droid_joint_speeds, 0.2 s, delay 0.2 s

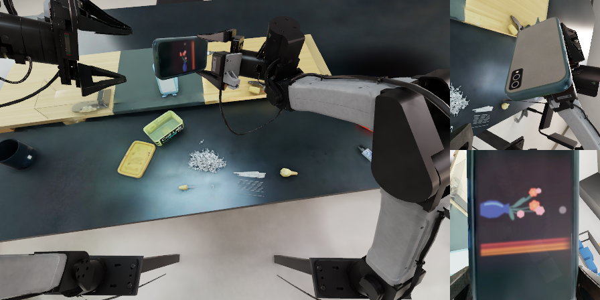R joints 26 125 86 39 -50 -63, 468 57 197, 25 97 0, 44 -12 89, 77. L joints 2 91 94 -60 52 -39, 366 190 278, 37 -78 -51, 20 -47 86, 95. Camera 59 -3 518, 44 1 -90, 1 -100 -1

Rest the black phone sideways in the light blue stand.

[0.31, 0.14, 0.20, -0.33, 0.95, -0.20, 0.64, 0.01, -0.02, 0.01, -0.02, -0.02, 0.05, 0.02]
